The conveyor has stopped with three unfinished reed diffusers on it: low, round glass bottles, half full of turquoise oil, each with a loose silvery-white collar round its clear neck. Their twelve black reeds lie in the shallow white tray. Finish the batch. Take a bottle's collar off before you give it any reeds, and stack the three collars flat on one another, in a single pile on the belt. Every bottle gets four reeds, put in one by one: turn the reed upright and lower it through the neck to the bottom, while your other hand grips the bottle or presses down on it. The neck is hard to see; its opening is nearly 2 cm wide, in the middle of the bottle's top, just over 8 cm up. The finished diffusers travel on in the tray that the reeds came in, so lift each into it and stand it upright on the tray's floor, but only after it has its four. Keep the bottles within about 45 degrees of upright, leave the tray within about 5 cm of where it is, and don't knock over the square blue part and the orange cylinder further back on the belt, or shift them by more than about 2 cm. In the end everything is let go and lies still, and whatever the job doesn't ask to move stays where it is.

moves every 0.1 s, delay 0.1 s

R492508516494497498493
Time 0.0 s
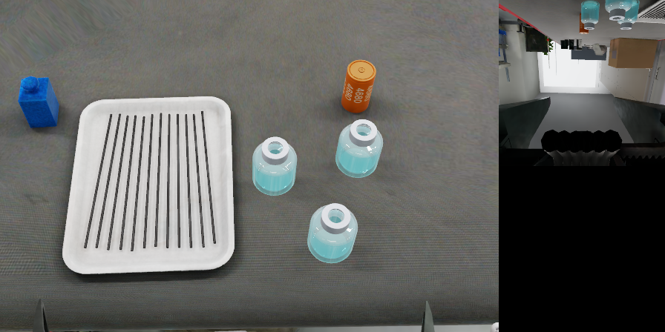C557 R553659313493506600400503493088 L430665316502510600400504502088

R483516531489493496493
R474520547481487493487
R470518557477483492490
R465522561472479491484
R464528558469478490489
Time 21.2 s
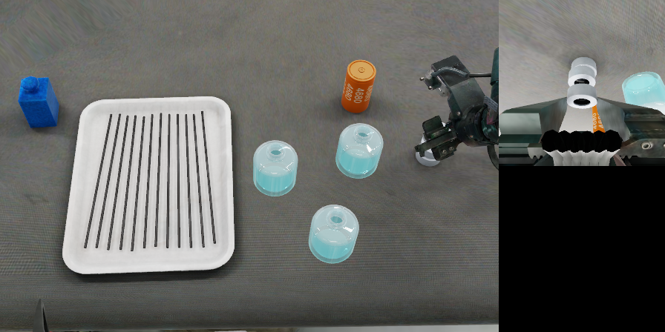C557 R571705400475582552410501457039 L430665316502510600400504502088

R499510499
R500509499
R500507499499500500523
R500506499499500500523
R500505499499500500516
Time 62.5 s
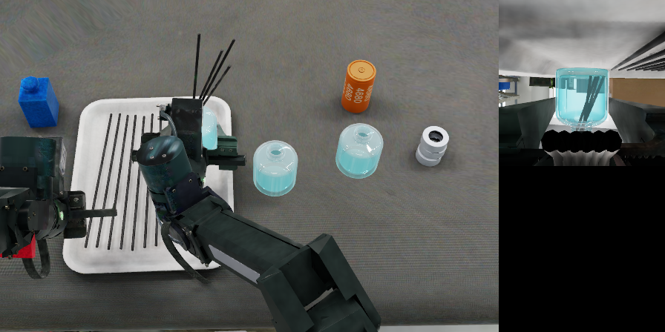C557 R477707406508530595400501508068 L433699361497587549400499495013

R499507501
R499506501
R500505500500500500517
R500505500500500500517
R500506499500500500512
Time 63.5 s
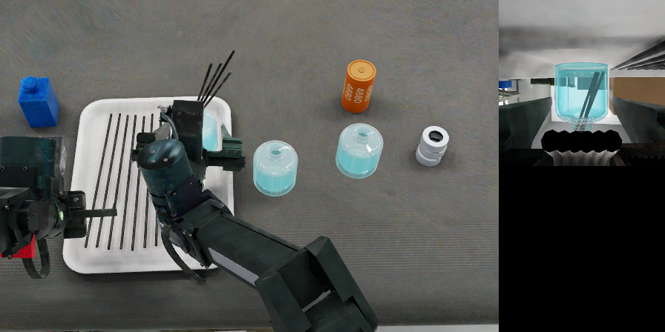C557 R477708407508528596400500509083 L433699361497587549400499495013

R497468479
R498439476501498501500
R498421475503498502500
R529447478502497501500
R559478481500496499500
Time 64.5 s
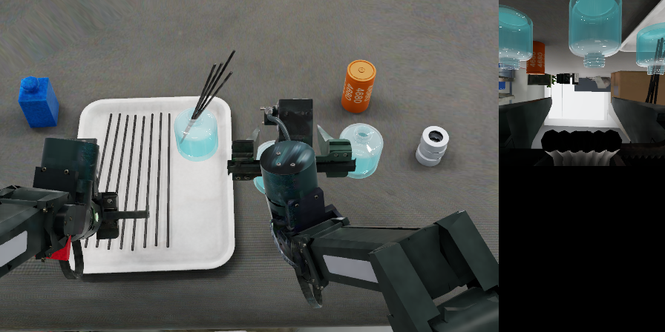C557 R519688388499531595400500499083 L449702362498587550400499498013

R572499484503493499500 L558521500500497499500
R551510489503494499500 L537526500500496499500
R531521493503494499500 L519529500500496500500
R509516496502495500500 L502520501500496501500
R498503498502496500500 L498509501
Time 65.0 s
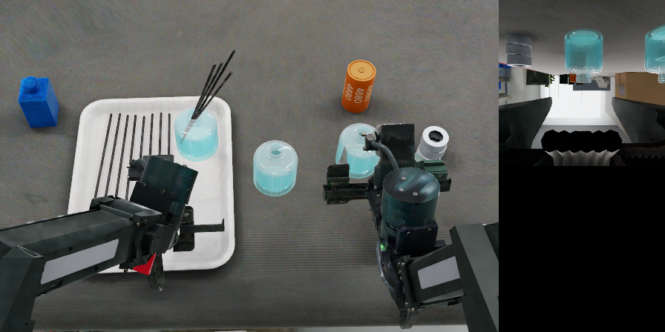C557 R543696383494531595400500494083 L467713362499587549400500497013

R498492502503498500500 L497502500
R498494501 L497503499
R498495501 L497503499
R499495501 L497503499
R499496501 L497503499
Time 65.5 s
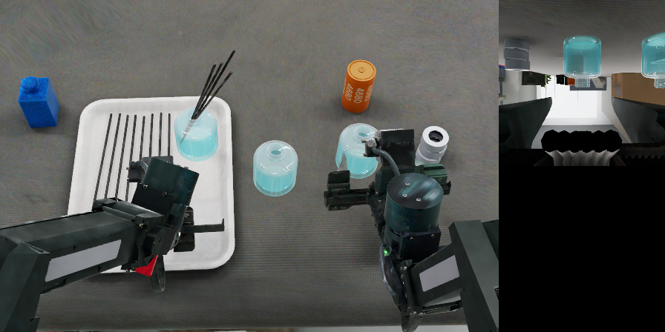C557 R542695383493530595400500493083 L467712363498586550400500496013

R499497500 L498503499
L499502499
hold
hold
hold
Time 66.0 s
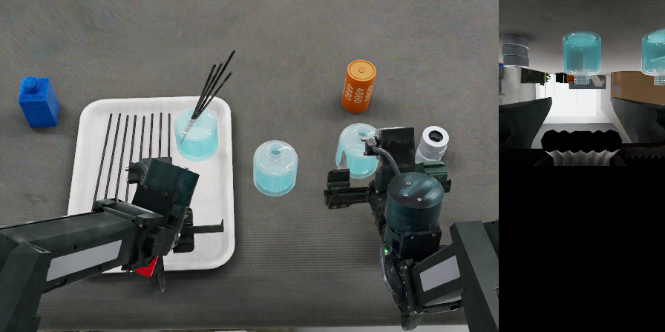C557 R542694383493529596400500492083 L466713362497587550400500495013

R500511509 L500509499
R499523519 L500518499
R499535528 L500518500
R499538533 L501512502
R500528528 L501508501
R500519520 L500508497
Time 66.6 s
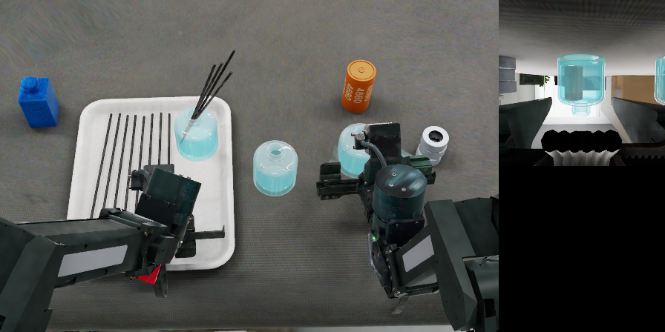C557 R541707396492528596400500492083 L467717364497585552400500495013

R501510510499500500471 L500508495497501500488
R501507503499500499471 L500507494497501500488
R501506500499500499483 L500507493496501500500
R501505499499501500488 L500507494496501501500
R501505499499501500488 L500506494497501500500
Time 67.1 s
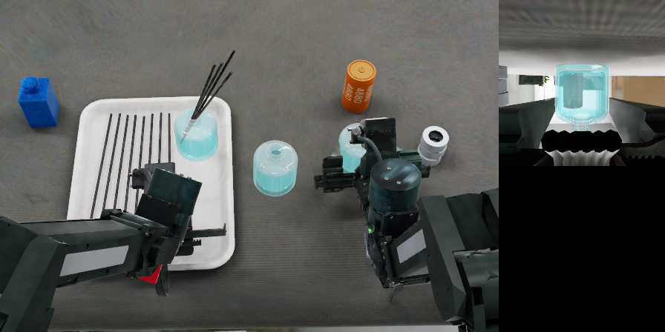C557 R541708399492527596400500492068 L467717364497585553400500495002

R501505499498501500488 L499506494497501500500
R495492493498497500490 L499498494497501500499
R490479487498493500490 L500490494497501500499
R474480472500486500490 L502468493492494493499
R462483462503480500490 L505445496490486486499
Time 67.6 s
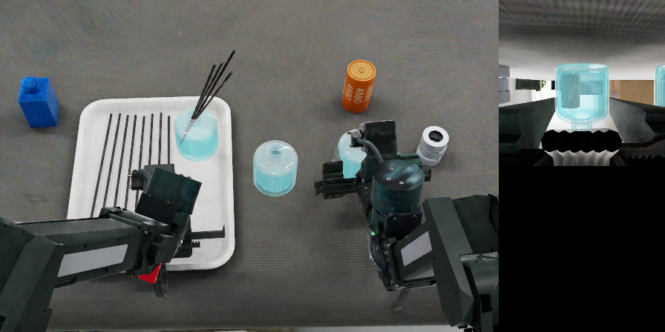C557 R538706392486532594401500485068 L467715361497588547400501494002

R455490456504476500490 L510425497486476477499
R453490456505473501490 L512419496483471473499
R453487456506472501490 L518420490480468470499
R455488455505473501490 L522422486478467470499
R454489454505474501490 L529425483478467470499
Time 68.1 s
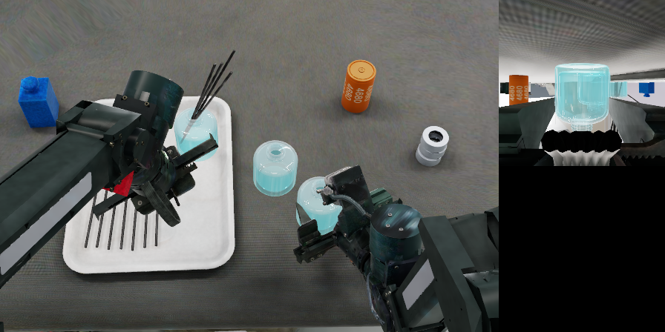C557 R518708368450534580415499447068 L474679362520594528421532448002

R454490454505475501490 L534429483478468470499
R464496464505481501490 L539437482477468470499
R473502474504487501490 L544440482477468470499
R487506488504494501490 L546446484477468470499
R494510495502497501490 L546451485477467470499
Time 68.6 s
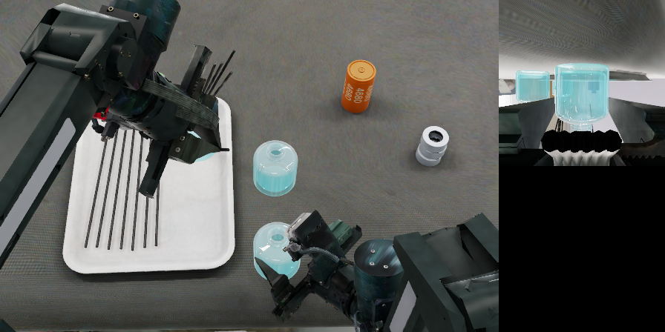C557 R504708353430529566432501427068 L493649356552584517476534409002

R499509497 L541460489478467470499
R501508497497500499490 L537463492480467469499
R502509496496501499490 L525470497485472473499
R502509496496501499490 L516476500488477477499
R502509496496501499490 L508483502494486486499
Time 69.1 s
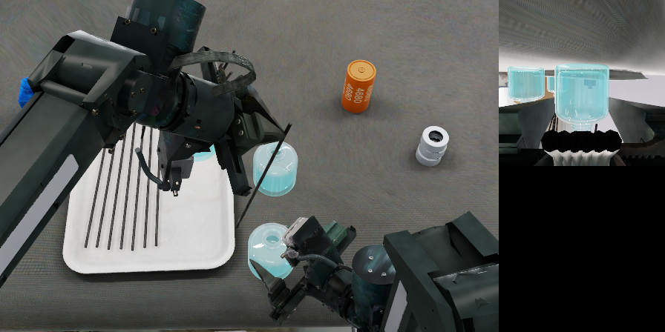C557 R503708354429525565433503426068 L507639352573565524528503404002

R501509496495500499490 L504485502499494493499
R501508497496500499490 L501488501502498497499
R501508497496500499490 L500490500
R502508497496501499490 L500490500
R502508497496501499490 L500490500
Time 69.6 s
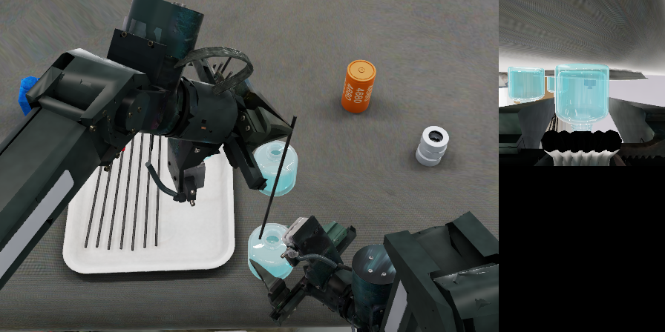C557 R503708354429525565433502426068 L508638353574561527534499406002

R501508497496500499490 L500492500
R501508496497500499490 L500496501
R501508497497500499490 L500498501
R501507497497501499490
R501507497497500499490
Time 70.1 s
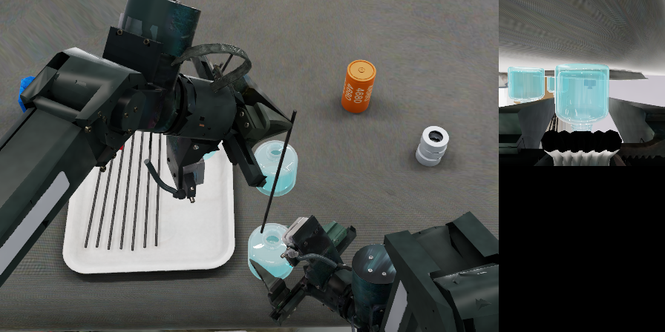C557 R503708354429526565433502426068 L508636353575560528535501406002

R501507497497500499490
R501508497497500499490 L509504502
R502508497496501499490 L517509505
R501507497496501499490 L515512504
R501508497496500499490 L506514502
R501508497497500499490 L500514501
R501507497497500499490 L498516501
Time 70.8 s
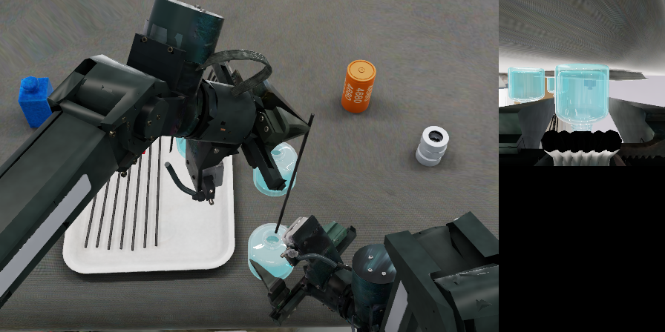C557 R503708354429526565433502426068 L513640353575560528534501406002

R501507497497500499490 L497520501
R501508497497500499490 L497524501
R501507497497500499490 L497530500
R501507497497501499490 L497534500
R501507497497501499490 L498530500
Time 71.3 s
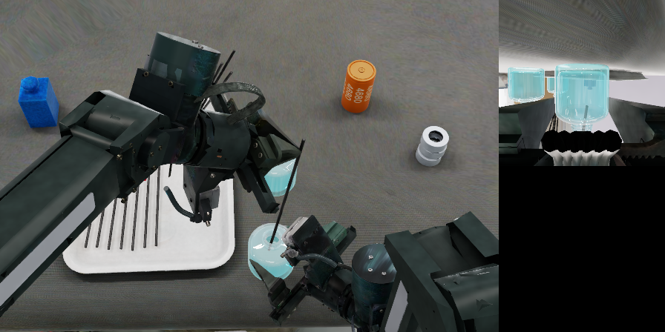C557 R503708354429526565433502426068 L511653353574561528535500406002

R501507497497500499490 L498524501
R501507497497500499490 L499515500
R501507497497500499490 L500511500
R501507497497500499490 L501506499500502499514
R501508497497500499490 L501503499500502500512
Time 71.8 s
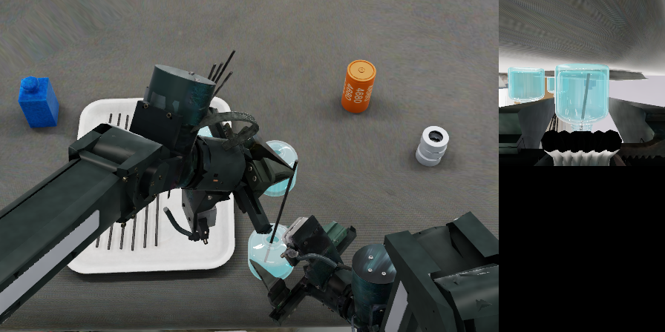C557 R503708354429526565433502426068 L510660353575560529535501406005

R501508497497500499490 L500503499500502500508
R501507497497501499490 L500503499
R501507497497501499490 L500503499
R501507497497500499490 L501503499
R501507497497500499490 L488505496503506505500
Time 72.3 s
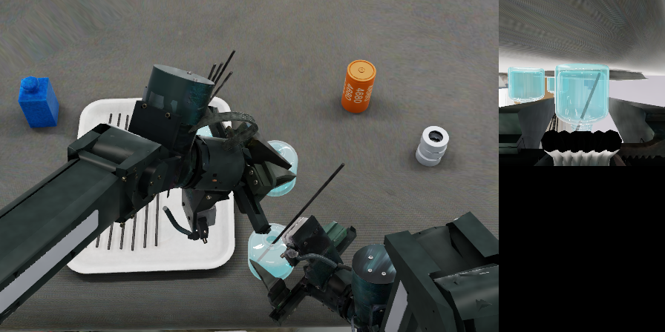C557 R503708354429526565433502426068 L510660353575560528534501406013

R501508497497500499490 L474505494506511510500
R501507497497500499490 L465509496513520519500
R501507497497500499490 L465510497518527525500
R501507497497500499490 L465520499520531529500
R501508497497500499490 L462529500519532531500
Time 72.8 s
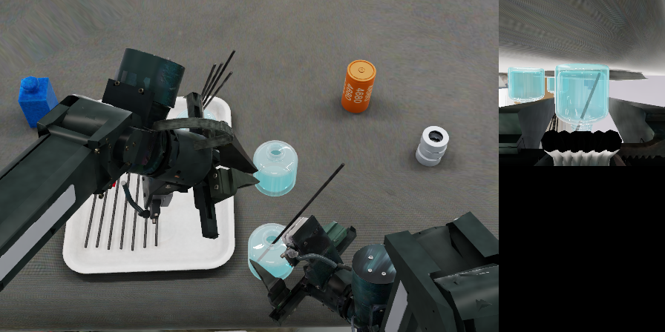C557 R503708354429526565433502426068 L496664353563575520500525403013

R501508497497501499490 L461532504520532531500
R502507497497501499490 L461533507521533531500
R501507497497500499490 L463535510521533531500
R501507497497500499490 L463537512521533531500
R501507497497500499490 L465539513521532530500
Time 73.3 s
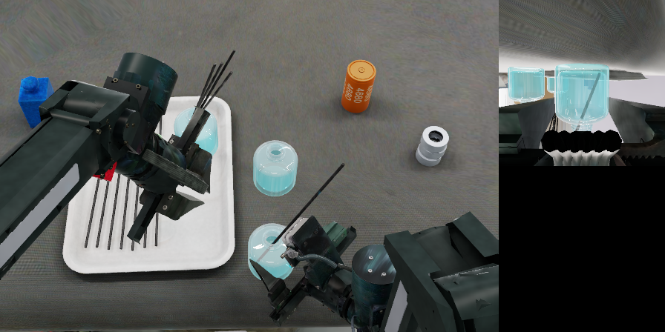C557 R503708354429526565433502426068 L480679355533592520441537428013

R501507497497500499490 L467539515522532530500
R501508497497500499490 L471539517522532530500
R501508497497500499490 L473538518523532530500
R501507497497500499490 L477537518523532530500
R501507497497501499490 L481538517523532530500
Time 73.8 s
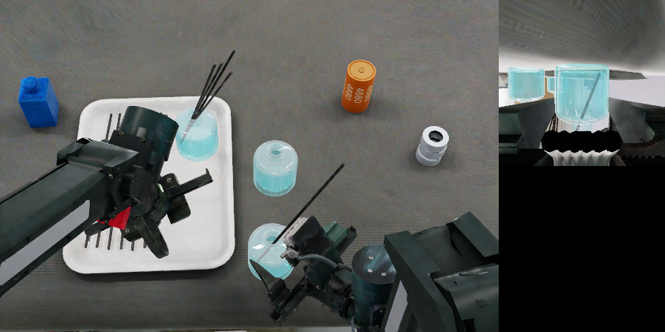C557 R503708354429526565433502426068 L465700359505592538404515477013

R501507498497501499490 L488537515516521519500
R501507497497500499490 L492537513508509509500
R501507497497500499490 L497521509504502502500
R501507497497500499490 L497506505503500501500
R501508497497500499490 L499497504
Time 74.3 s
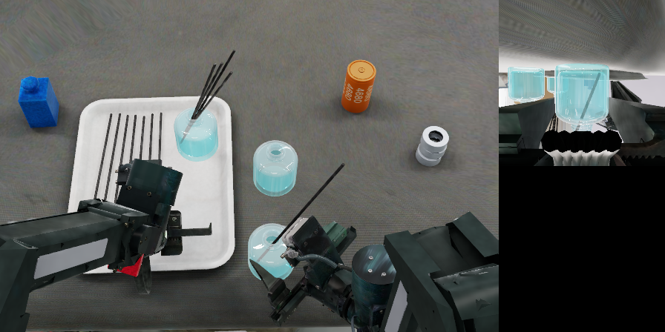C557 R503708353429526565433502426068 L463714362499588548400501497013

R501508497497500499490 L499498503
R501507497497500499490 L498498502
R501507497497500499490 L499498502
R501507497497501499490
R502507498497501499490
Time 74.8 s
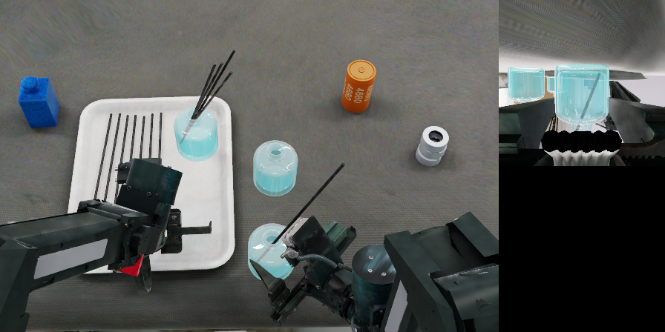C557 R503708353429526565433502426068 L462713362499587549400500497013

R501507497497500499490
R501507497497500499490
R501507497497500499490
R501507497497500499490 L499508500
R501507497497500499490 L499517500
R501508497497501499490 L500519500
R501508498497501499490 L499517499
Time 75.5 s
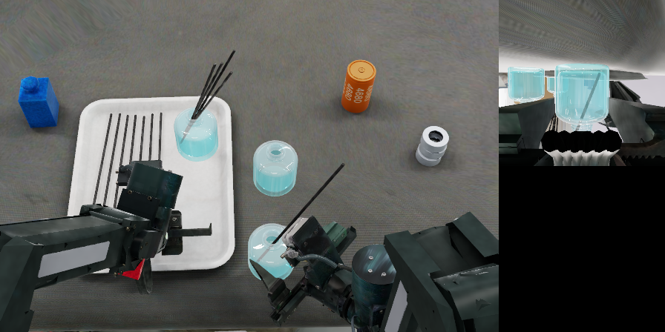C557 R503708353429526565433502426068 L462717362498587550400500497013

R501507497497500499490 L500509500
R501507497497500499490 L499508498
R501507497496500499490 L499508496497500501487
R501508497496500499490 L499508495497500501487
R501508497497500499490 L499508494497500501500
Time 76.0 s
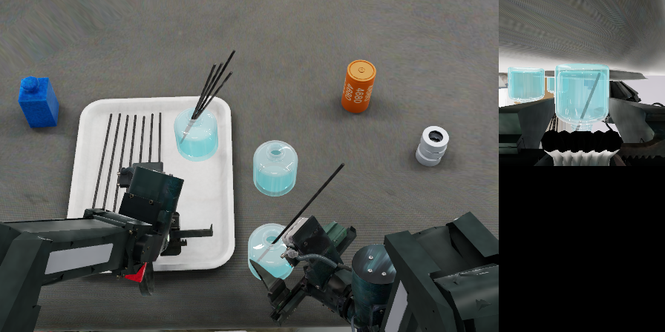C557 R503708354429526565433502426068 L463717364499585552400500497002

R501507497 L498508494497500501500
R502507497497501499490 L498508494497500500500
R501507497497501499490 L499507495
R501507497497500499490 L499499495
R501507497497500499490 L499491495
R501507497497500499490 L501467494492493493499
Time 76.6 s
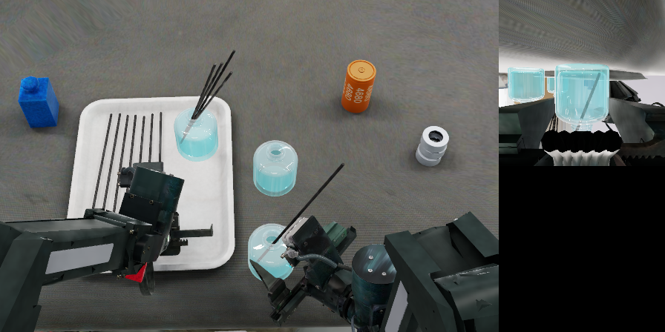C557 R503708353429526565433502426068 L462717363498586551400499497002

R501507498497500499490 L506445496489485485499
R501507497497500499490 L511426497485475477499
R501508497497501499490 L514421494480470473499
R501507497497501499490 L519422488476467471499
R501507497497500499490 L523424485475466470499
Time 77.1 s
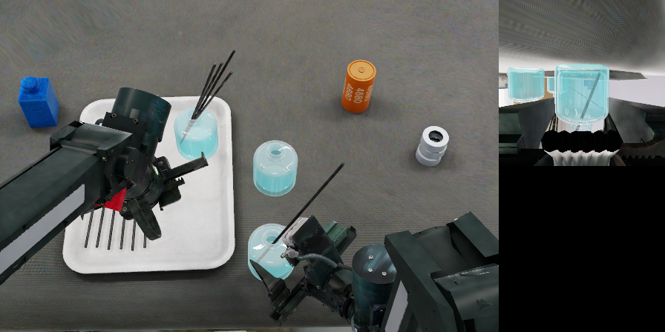C557 R503708353429526565433502426068 L467684364514594532413527459002

R501507497497500499490 L532429483475466470499
R501507497497500499490 L538434482474467470499
R501507498497501499490 L543439483474466470499
R501508497497501499490 L547442483474466470499
R501507497497500499490 L549450485474467470499
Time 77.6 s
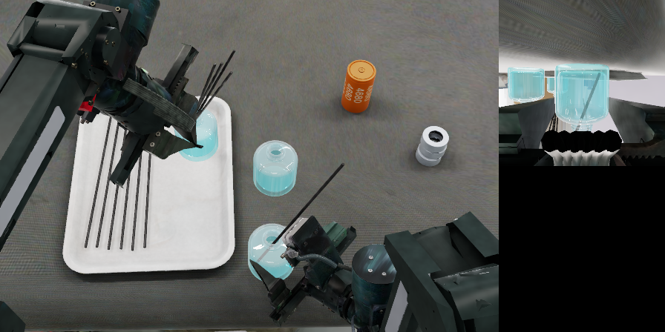C557 R503708353429526565433502426068 L485652361546587517464536414002

R501507498497500499490 L549456486474467470499
R501507497497500499490 L545466490475466470499
R501507497497501499490 L541469493476466470499
R501507497497501499490 L528473499482471473499
R501507497497500499490 L518479502486476477499
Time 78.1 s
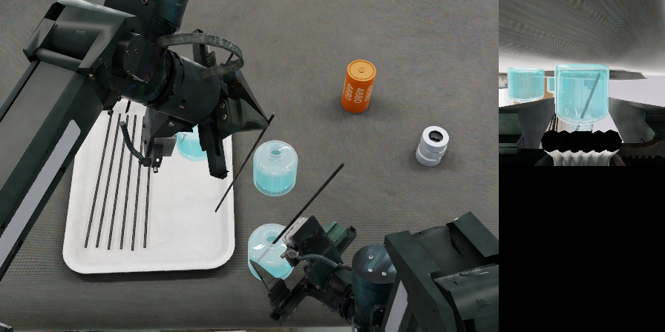C557 R503708353429526565433502426068 L505639356571567520522505403002

R501507497497500499490 L509487502492486486499
R501508497497500499490 L505489502497494493499
R501507498497501499490 L502491499500499497499
R501507498497501499490 L501493498
R501508497497500499490 L501493498
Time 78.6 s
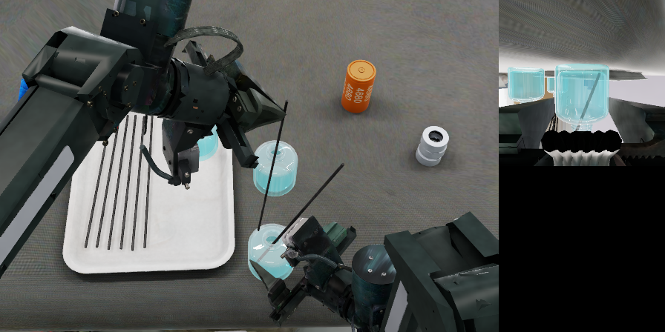C557 R503708353429526565433502426068 L506638357575561525535496406002

R501507497497500499490 L502493498
R501507497497500499490 L501494499
R501507497497500499490 L500496499
R501507497497500499490 L500498499
R502507498497501499490
